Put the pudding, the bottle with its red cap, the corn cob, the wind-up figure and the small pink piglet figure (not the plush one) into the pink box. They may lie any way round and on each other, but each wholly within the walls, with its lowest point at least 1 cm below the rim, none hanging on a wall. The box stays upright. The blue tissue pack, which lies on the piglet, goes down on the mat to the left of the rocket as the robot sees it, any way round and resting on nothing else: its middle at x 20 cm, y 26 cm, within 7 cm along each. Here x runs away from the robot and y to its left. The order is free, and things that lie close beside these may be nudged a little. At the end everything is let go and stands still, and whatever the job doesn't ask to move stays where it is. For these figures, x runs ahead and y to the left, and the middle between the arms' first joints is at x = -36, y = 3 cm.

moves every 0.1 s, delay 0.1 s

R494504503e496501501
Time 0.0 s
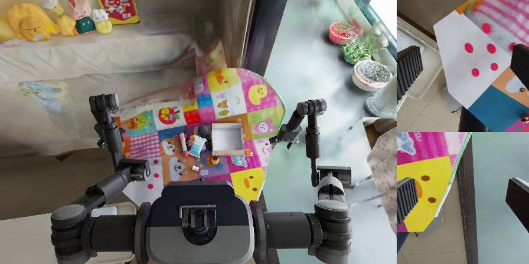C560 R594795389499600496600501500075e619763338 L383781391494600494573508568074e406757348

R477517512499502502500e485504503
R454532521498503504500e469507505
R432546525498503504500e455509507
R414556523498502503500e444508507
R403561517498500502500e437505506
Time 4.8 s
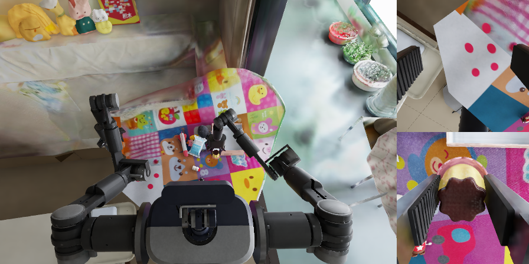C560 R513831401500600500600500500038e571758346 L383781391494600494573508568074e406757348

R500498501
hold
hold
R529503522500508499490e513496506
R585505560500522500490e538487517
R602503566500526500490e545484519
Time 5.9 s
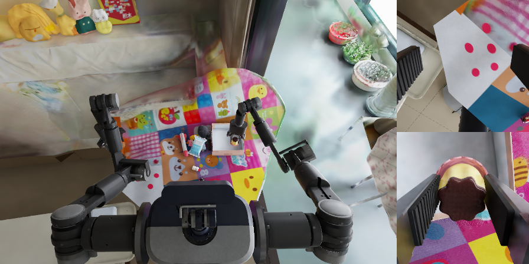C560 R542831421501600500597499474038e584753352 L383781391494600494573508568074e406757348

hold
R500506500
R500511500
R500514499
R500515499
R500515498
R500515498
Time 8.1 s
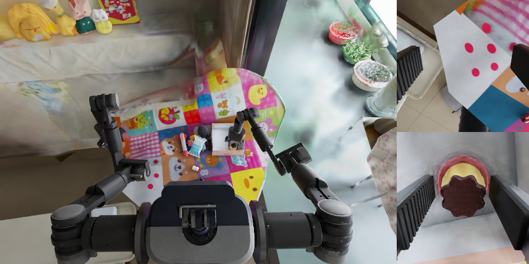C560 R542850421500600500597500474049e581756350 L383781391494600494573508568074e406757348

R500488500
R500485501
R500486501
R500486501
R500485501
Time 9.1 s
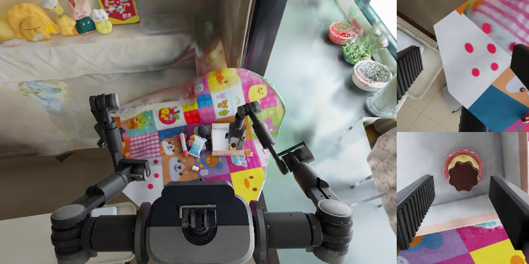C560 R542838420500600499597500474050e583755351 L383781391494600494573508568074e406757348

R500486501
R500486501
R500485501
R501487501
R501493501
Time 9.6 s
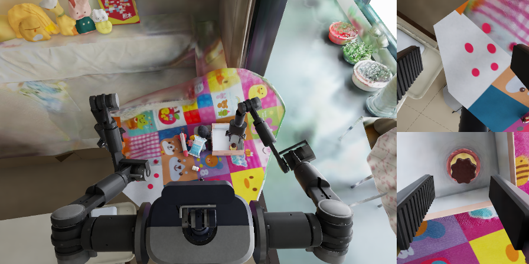C560 R542830420500600500597500475050e584753352 L383781391494600494573508568074e406757348

R500498501
hold
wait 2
R492503494e497502498
R471510479500498499500e491507494
R446517458500496498500e482512488
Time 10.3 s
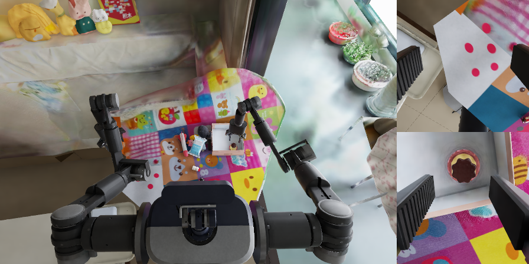C560 R540830419501600500597499474050e584754352 L383781391494600494573508568074e406757348

R426523436500494498500e476517482
R417525419500492500500e473519479
R419522409500491501500e474518478
R430517409499491501500e475515479
R448510425499493502500e480511483
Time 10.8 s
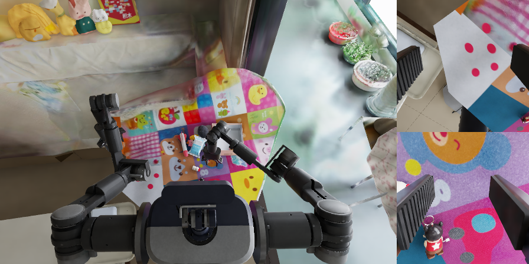C560 R504841383502600501598498483050e573761344 L383781391494600494573508568074e406757348

R467505450500495502500e488507489
R487502480e494502496
R497501495
R500500500
hold
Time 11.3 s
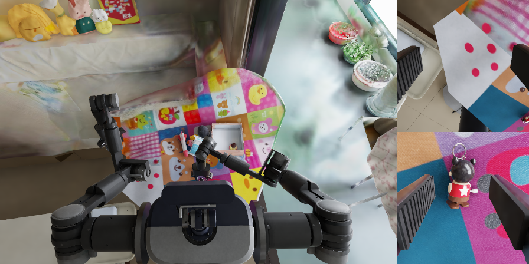C560 R492842365500600500599500489050e568764339 L383781391494600494573508568074e406757348

hold
R500506499500504500500
R499512498499507500500
R499514497499508500500
R500513498499508500500
R500513498499504500500
R500514498
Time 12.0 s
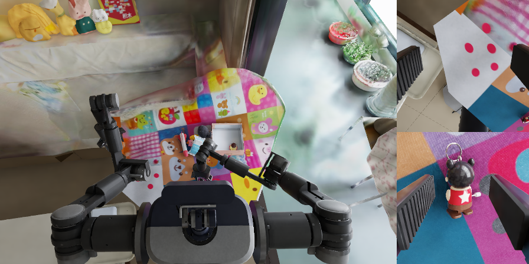C560 R492848365500600500597500477050e567766337 L383781391494600494573508568074e406757348

R500514499
R500511499
R500509499
R500505499500500500460
R500501499500500500460
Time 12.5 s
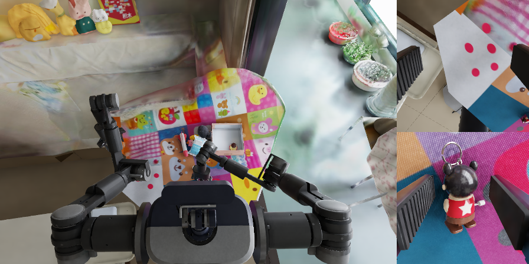C560 R492854365500600499597500476044e567767335 L383781391494600494573508568074e406757348

R500500500500500500461e501496504
R500500500500500500472e501496505
R501499501500500499472
R500499501500500500472
R500494500
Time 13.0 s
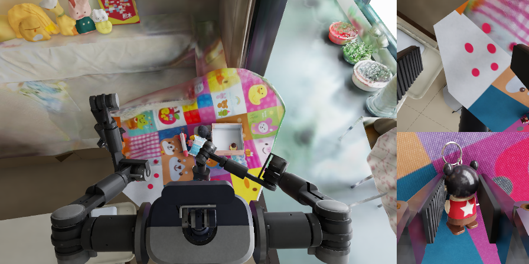C560 R491854364500600499597500476028e567766336 L383781391494600494573508568074e406757348

R501488500
R500485501
R499485501
R499486501
R500485501
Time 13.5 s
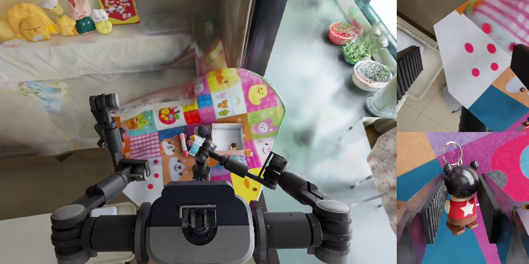C560 R491848364500600499597500477028e567765337 L383781391494600494573508568074e406757348

R500488501
R500489501
R500487500
R499485501
R499485501
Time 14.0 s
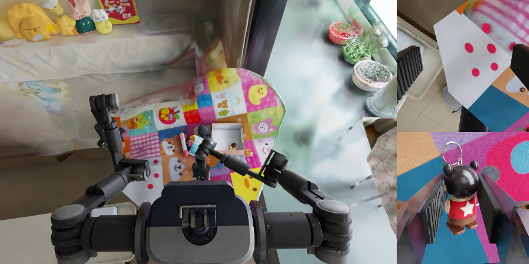C560 R491842364500600499597500477028e568764339 L383781391494600494573508568074e406757348

R500485501
R500485501e501491510
R499489501e501491509
R500495502
hold
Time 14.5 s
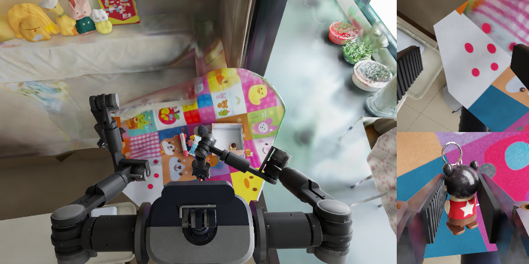C560 R491835364500600499597500476028e568761342 L383781391494600494573508568074e406757348

hold
hold
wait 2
R500499511501503500490e499498501
R501497541503513502490e500495505
R507495578505526506490e501492509
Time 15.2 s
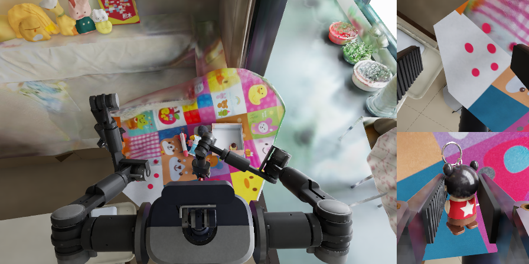C560 R491835368499600500596501472027e568760343 L383781391494600494573508568074e406757348

R519493605507535507490e503488513
R536493618507540508490e503485516
R550492616507541508490e504483517
R561494601505539507490e505483517
R559496580503534507490e505484515
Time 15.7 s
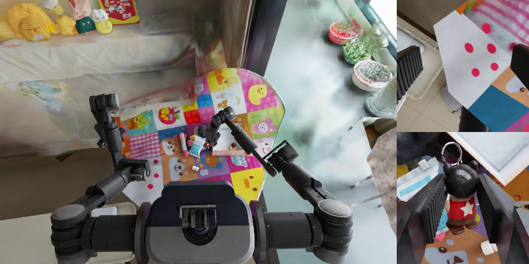C560 R507832423491598517557519420027e569754349 L383781391494600494573508568074e406757348

R549499556502526506490e504487512
R530500529501514503490e503492507
R512500511500505501490e501496503
R502500503
hold
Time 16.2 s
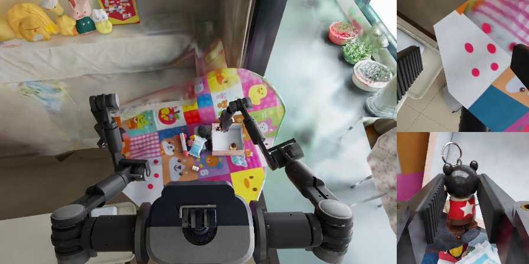C560 R524832444491597522528523407028e571749354 L383781391494600494573508568074e406757348

hold
hold
R501506500
R500512500
R500514499
R500514499
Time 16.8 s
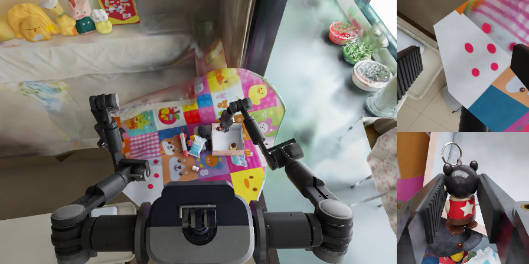C560 R524834445491597523527524407027e570749354 L383781391494600494573508568074e406757348

R500515499
R500515499
R500512498
R500512498
R500514499
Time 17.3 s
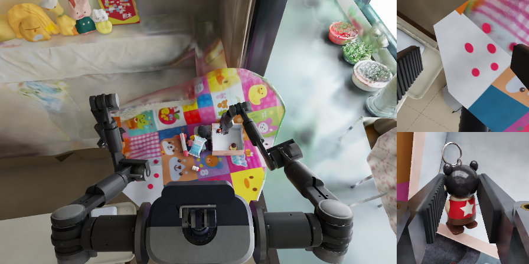C560 R525841445491597523527524407027e569749354 L383781391494600494573508568074e406757348

R499515499
R499515499
R499514499
R500514499
R500511499
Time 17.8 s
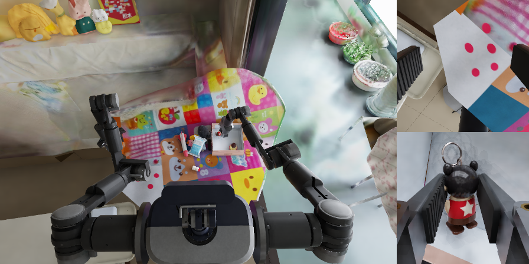C560 R525849444491597522527524407027e567747354 L383781391494600494573508568074e406757348

R499508499
R499507500
R499503500500501500514
R500500499500501499514
R500500499500500500514
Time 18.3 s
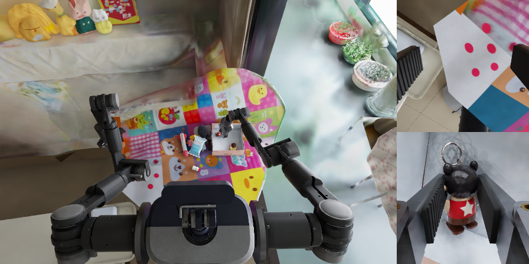C560 R525852445492597523527524407031e565745355 L383781391494600494573508568074e406757348

R499500499500500500506
R500495498
R500489497
R501487498e515510497
R503487497e516508498
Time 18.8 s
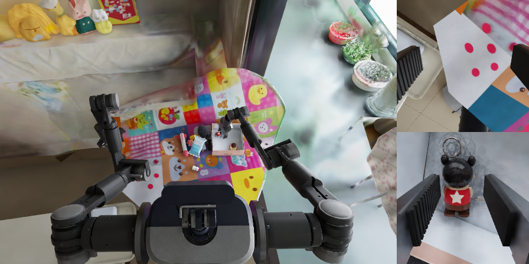C560 R523849444492597522527524407040e567748354 L383781391494600494573508568074e406757348

R505487498
R503488498
R502488497
R502487497
R502487497
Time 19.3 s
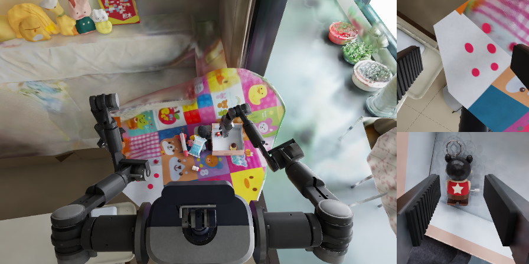C560 R525842442492597522527524407040e572751353 L383781391494600494573508568074e406757348

R502488497
R502487497
R502488497
R501487497
R501487497
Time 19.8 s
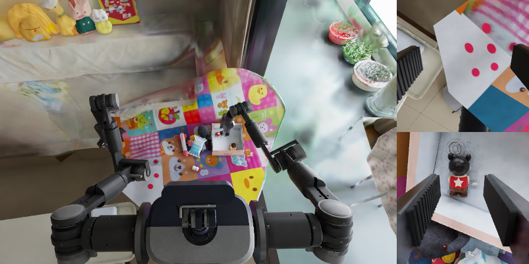C560 R525835441492597523527524407040e575752352 L383781391494600494573508568074e406757348

R502486498
R502486498
R501488498
R501488497
R502487496
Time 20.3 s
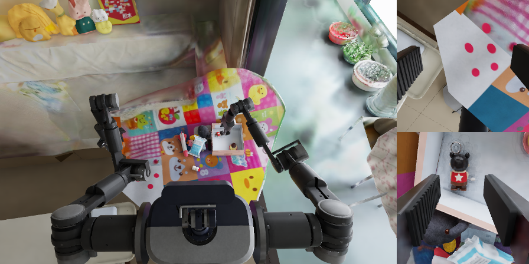C560 R526828439492597522527524407040e577753352 L383781391494600494573508568074e406757348

R502486497
R502486498
R501487498
R501493499
R501498500
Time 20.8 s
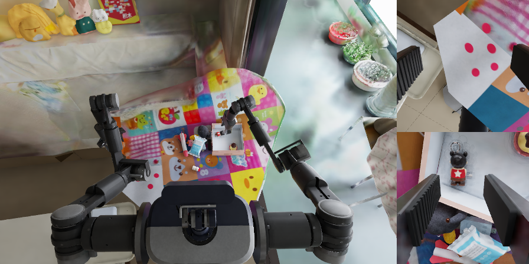C560 R527822437492597522527524407040e579753352 L383781391494600494573508568074e406757348

hold
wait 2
R497503496500501500500e499502498
R488509487498504501500e492505495
R476517476495508501500e483507492
R464524464493511502500e474509488
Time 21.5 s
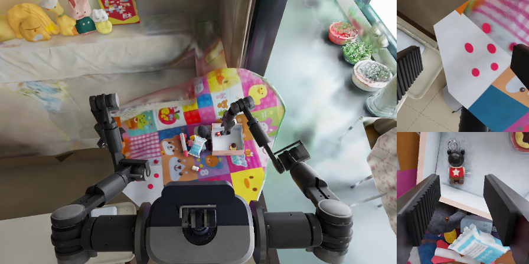C560 R524824435493597521522522405040e577754351 L383781391494600494573508568074e406757348

R456526455492513502500e469512484
R452527448492515501500e465511481
R449525443492516501500e463510479
R448522441492516501500e462509477
R451517444493515500500e463506477
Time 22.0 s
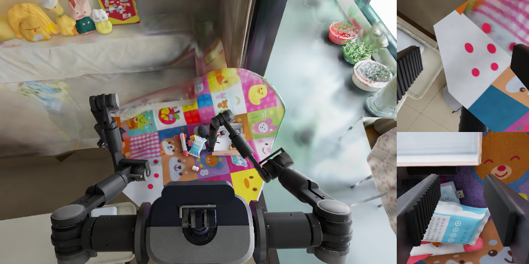C560 R503837410495599509492509401040e562759343 L383781391494600494573508568074e406757348

R456512448494514500500e467503479
R462508454495511500500e472502481
R472504465496508500500e479500485
R482502479497505500500e487499492
R492501491e494499497
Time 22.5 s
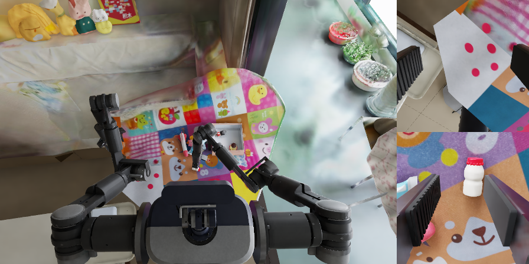C560 R485842388497600501470500405040e548761334 L383781391494600494573508568074e406757348

R497500498
hold
hold
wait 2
R500505499501501501500
R500512499501502502500
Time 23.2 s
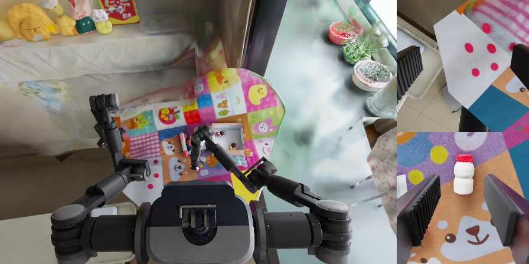C560 R483842386497600500469499405040e547760333 L383781391494600494573508568074e406757348

R500515497500503501500
R500511498
R500511499e505500503
R500513499e505499504
R501514501
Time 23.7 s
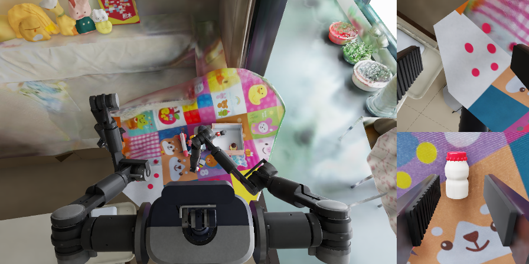C560 R482848385495600501466499406040e547762331 L383781391494600494573508568074e406757348

R500513500
R500510499
R500509499
R500505500500500501460
R500501500500500501460
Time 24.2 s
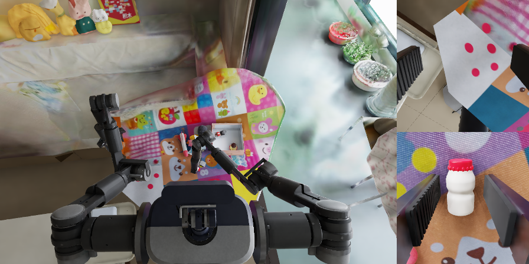C560 R483854386496600501466500406034e548762332 L383781391494600494573508568074e406757348

R501500500500500500472
R500500500500500500480
R500499500500500500480e503497505
R500499500500500500480e503497505
R502494502
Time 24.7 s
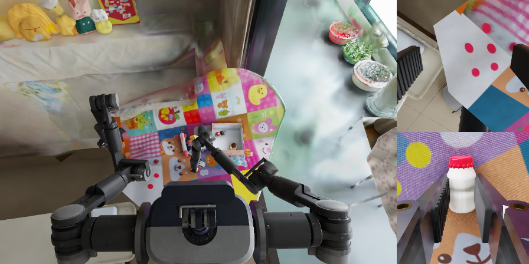C560 R482854385495600501466499406020e548762332 L383781391494600494573508568074e406757348

R500488500
R500486500
R500486500
R500485499
R500486500
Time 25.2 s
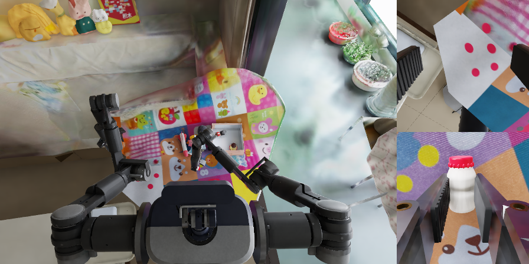C560 R483848385495600501466499406020e549762333 L383781391494600494573508568074e406757348

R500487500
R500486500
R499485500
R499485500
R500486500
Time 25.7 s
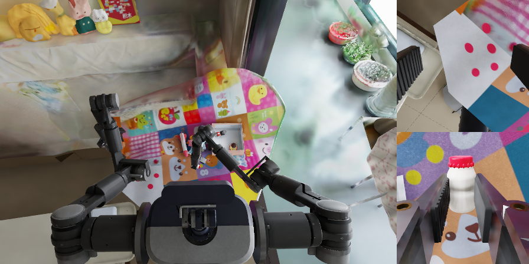C560 R483841386495600501466499406018e550761334 L383781391494600494573508568074e406757348

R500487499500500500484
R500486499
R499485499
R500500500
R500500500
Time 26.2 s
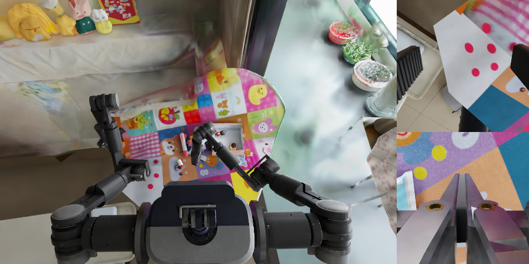C560 R484834386495600501466499406000e550761335 L383781391494600494573508568074e406757348

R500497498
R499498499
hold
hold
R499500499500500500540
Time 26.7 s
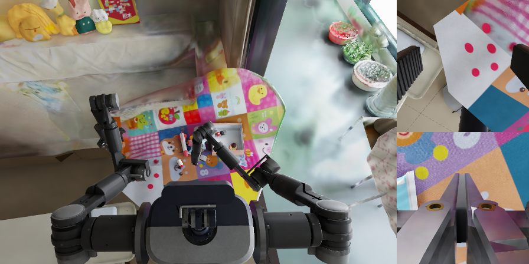C560 R484834386495600501466499406000e551761335 L383781391494600494573508568074e406757348

R500500499500500500540
R500500499500500500539
R500500500500500500519
R500500500500500500506
hold
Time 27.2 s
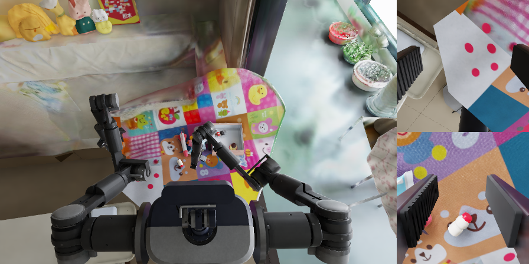C560 R484834385495600501466499406044e551761335 L383781391494600494573508568074e406757348

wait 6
R499500501e499499501
R498500501501496500500e500499501
R497499502501492500500e501499501
R495500502502489501500e501498502
R492500503503486501500e502499502
R492501504504483500500e502498503
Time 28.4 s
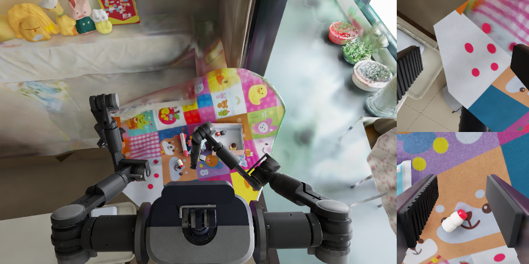C560 R482834386494600503479501402044e551760336 L383781391494600494573508568074e406757348

R491500504504481501500e502497504
R490500504505478501500e503497504
R489501505506476500500e503497505
R489501505506474500500e503496506
R489501504506473499500e503496506
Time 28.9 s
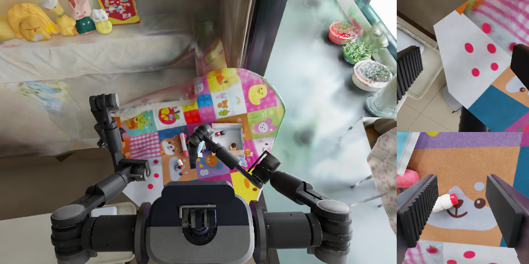C560 R476834388490599509520511403044e553759338 L383781391494600494573508568074e406757348

R489502504507472499500e503495506
R488502504507471499500e504496506
R490502504507470498500e504495506
R490502504508470498500e504495506
R490503504508470498500e505495506
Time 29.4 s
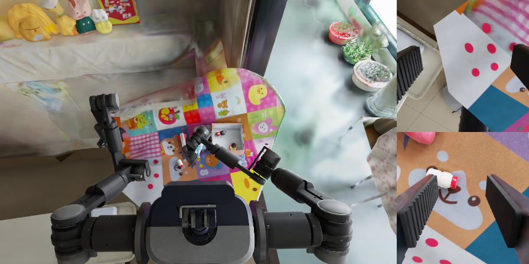C560 R469835390485598515569521431044e555757341 L383781391494600494573508568074e406757348

R492504503508471497500e504495506
R492504503508471497500e504495506
R493504502508472497500e504495506
R494504502508473496500e504494506
R495504503507474496500e503494506
